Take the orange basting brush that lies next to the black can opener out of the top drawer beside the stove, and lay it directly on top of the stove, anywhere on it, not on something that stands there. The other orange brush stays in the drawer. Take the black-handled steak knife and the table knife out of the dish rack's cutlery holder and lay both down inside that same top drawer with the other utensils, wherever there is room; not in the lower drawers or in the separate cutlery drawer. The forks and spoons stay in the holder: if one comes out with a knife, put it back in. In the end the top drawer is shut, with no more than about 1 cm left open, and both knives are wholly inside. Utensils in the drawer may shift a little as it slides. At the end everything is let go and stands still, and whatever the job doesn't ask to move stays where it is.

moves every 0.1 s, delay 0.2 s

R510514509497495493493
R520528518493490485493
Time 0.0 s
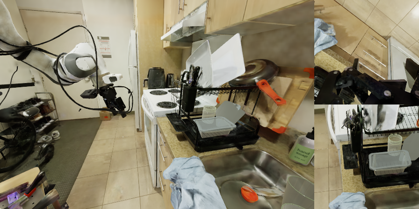C521 R452573389532595501430523568088e366464303

R529543528490485478487
R523540526493488483493
R526543531493488484494
R524529527496491488500
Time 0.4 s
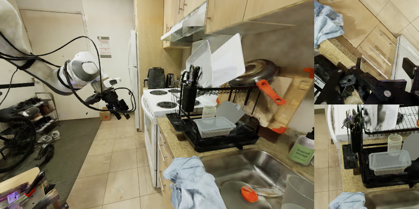C521 R458583393550586497428544554073e373465310

R531532533494488483492
R525524528496491487492
R530534533494488482494
R536542537491486477491
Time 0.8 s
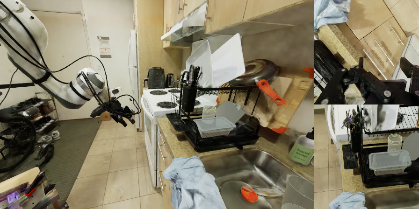C521 R465592399563578499430558541065e385469320

R542551544489483472491
R543559550488482471486
R544563553488481470493
R547563553488480470486
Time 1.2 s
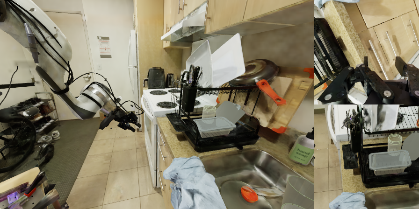C521 R476604408582558503443580520051e397479334

R549563552488480470492
R552557548491483474490
R555550544493486478500
R555537536496492486500
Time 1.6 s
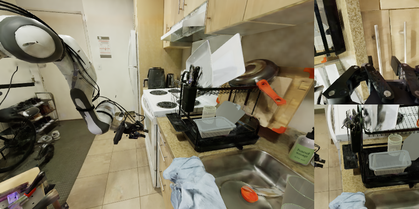C521 R489622420593534515465594499038e408496349

R555525529498496492500
R547514523500498495500
R538508519500498497500
R531509516
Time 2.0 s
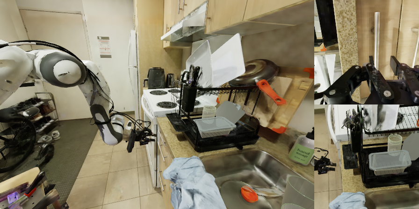C521 R502629425595526518474597496036e414510356

R528510513
R520509510
R513508508498499501500
R507506506498499501500
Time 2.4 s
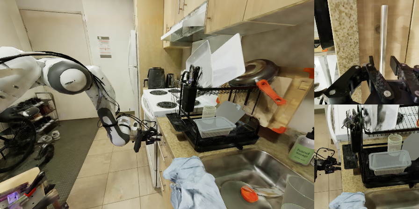C521 R509630428595524519476597497036e416515357

R504505506498498501500
R503504505497498501464
R503504505497498501464
R503503503498499501466
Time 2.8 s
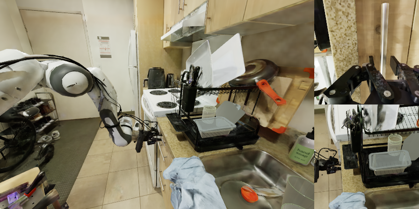C521 R510631428595524519476597496034e417516358

R503503502499499501476
R502502500500500500485
R502501500500500500488
R502501500500500500488
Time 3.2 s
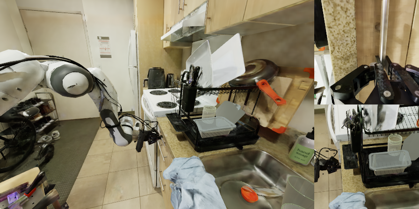C521 R511631429595525519475597495012e417517358

R502501500500500500488
R502501500
R502501500
R502501500
R502501500
R502501500
R502501500
R502501500
R502501500
R502501500
R502501500
R502501500
R502501500
R502501500
R502501500
R502501500
R502501500
R502501500
R497500499
R491499498
R483499496
R475499495499500501490
R461499491499500503490
R446499488499500505490
R425499483497500511490
R406499479496500516490
R391500475495500521490
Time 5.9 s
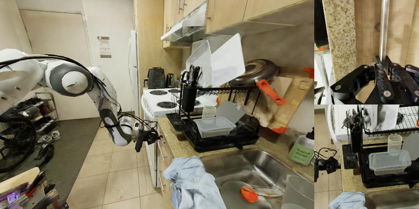C521 R505632428594529519472596494012e415512357

R384500474494499524490
R383499473494498526490
R385499474494498526490
R386499474495498526490
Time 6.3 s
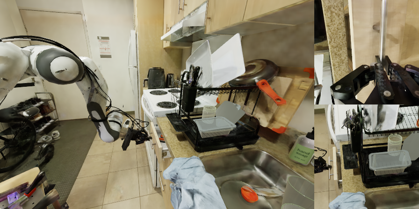C521 R481632423586548516453588491012e410501353

R387498474495498526490
R388498474495498526490
R389498474495498526490
R393498475496498523490
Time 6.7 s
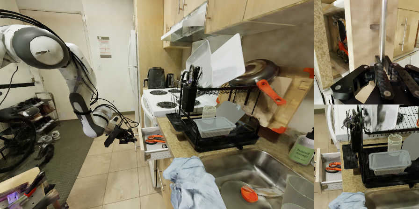C521 R458633419575565513436576487013e404491349

R397497476497498520490
R407497478498498514490
R416496480499499510490
R428496482500499506490
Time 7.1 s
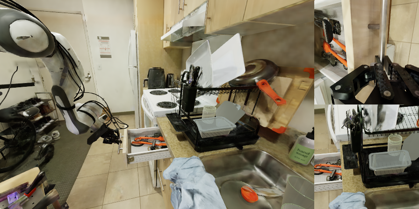C521 R434633414561579511423562484012e398485344

R437496484500499504490
R458496489
R476496493
R487496496
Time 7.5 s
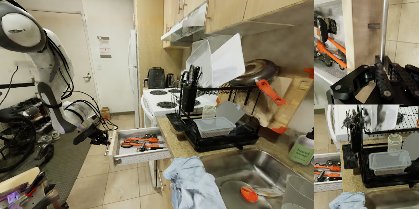C521 R418633411557582511420558482012e394482343

R492496497
R492495497
R492495497
R492495497
R492496497
R493496497
R494495497
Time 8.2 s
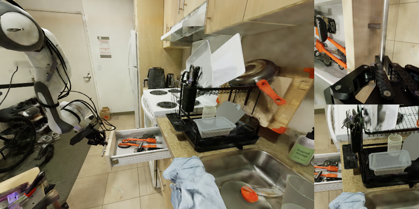C521 R417633410556582511420557482012e393481343

R497495498
R500495498
R503495499
R505495500
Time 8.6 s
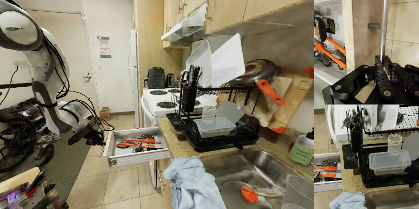C521 R414633410555583512419556482012e392481343

R506495500
R506495500
R506495500
R506495500
R506495500
R506496500501501498528
R506496500501501498528
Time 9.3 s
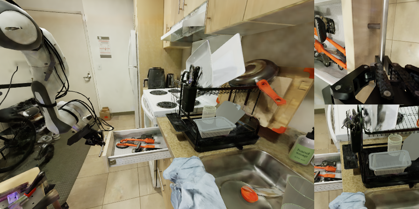C521 R414633410555583512419556483012e391480342

R506496500500501498528
R504500498499500499519
R501505496498500500511
R500509496
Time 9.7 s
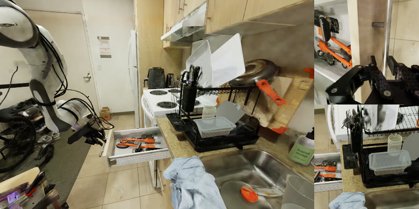C521 R415630411557581513420559485039e390479341

R498512495
R498513495
R497512496
R497511498
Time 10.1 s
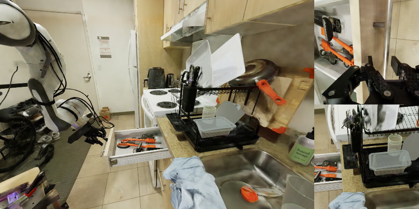C521 R416629410558581513421559484040e390479341

R497508500
R499504502
R500501504
R487485502
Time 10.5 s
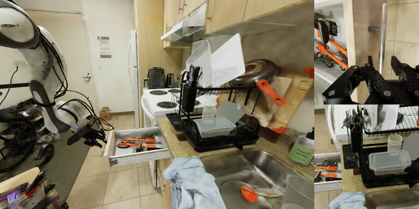C521 R415632408557582511420558483040e391480342

R474471498
R475454496506511502500
R483441494511522503500
R504440493514533504500
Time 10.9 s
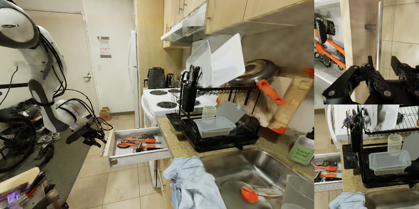C521 R410628410554584508417555490040e388477338

R521444493517539506500
R534454494518543507500
R539464495519546508500
R545475500520547508500
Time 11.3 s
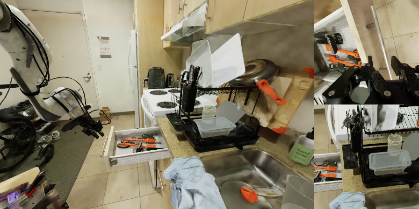C521 R414614410551586500417550524040e383472331

R548483506521547508500
R557497511521547509500
R564508514520548509500
R571521518520547510493
